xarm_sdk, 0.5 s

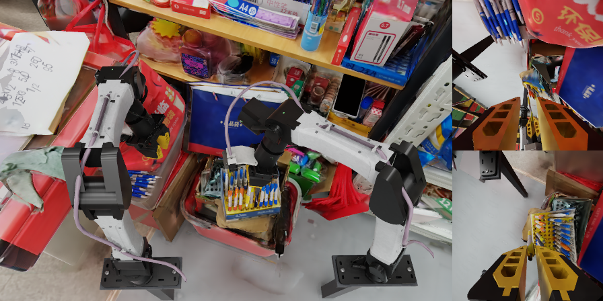R 206 17 149, -23 32 -92, 97 10 -21, 11. L 285 256 171, -18 -31 -93, 93 -38 -6, 22. Camera -158 87 959, 49 0 -87, -1 -100 0
right.set_servo_cartesian([205.5, 17.4, 148.7, -167.1, -19.5, 91.6])
right.set_gripper_position(101)
left.set_servo_cartesian([284.5, 255.9, 170.8, -176.5, 20.8, 69.2])
left.set_gripper_position(199)

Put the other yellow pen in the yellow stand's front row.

right.set_servo_cartesian([206.4, 15.9, 132.0, -166.7, -21.4, 94.7])
right.set_gripper_position(0)
left.set_servo_cartesian([288.7, 261.2, 175.3, -177.5, 19.5, 68.1])
left.set_gripper_position(202)
